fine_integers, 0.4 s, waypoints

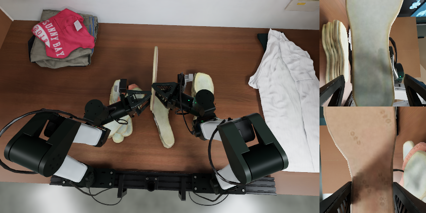R 316 2 178, 41 91 -3, -3 -1 -100, 55. L 282 26 177, 43 -90 3, -3 2 100, 82. Camera 43 -25 810, 31 1 -95, 4 -100 0
31639,165,17764,-15650,3554,-3063,5472,28233,2633,17746,15135,3234,3685,8170

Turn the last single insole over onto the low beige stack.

31636,163,17805,-15654,3558,-3058,4896,28426,2331,17504,15153,3263,3637,6361
